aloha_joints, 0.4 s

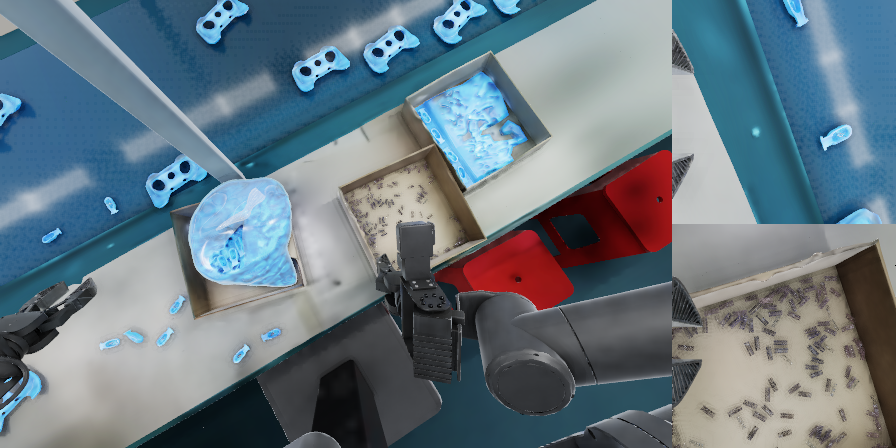R joints 120 -81 -42 -158 -84 -23 -69, 151 -307 107, 36 -17 -92, -42 -91 1, 23. L joints 3 48 -1 -120 48 67 0, 435 307 67, 54 -22 -81, -37 -93 0, 55. Camera 188 -196 701, 15 -7 -99, -49 -87 -1
[0.060, 0.840, -0.021, -2.095, 0.839, 1.164, 0.006, 0.51, 2.087, -1.418, -0.735, -2.755, -1.462, -0.397, -1.200, 0.22]

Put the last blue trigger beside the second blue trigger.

[-0.394, 0.557, -0.093, -1.676, 0.812, 1.404, 0.239, 0.52, 1.863, -1.199, -1.057, -2.705, -2.321, -0.344, -1.143, 0.22]
